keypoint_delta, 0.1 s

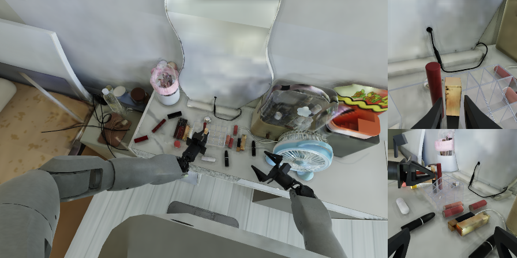R 298 836 217, -71 6 70, 70 0 71, 89. L 58 860 357, 53 17 83, 85 0 -53, 23. Base. Head 15 66. Camera 931, 0 92 40, 100 0 0

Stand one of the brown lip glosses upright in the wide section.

R500500500497500497503500503 L501498498505499497495499503 B500500500
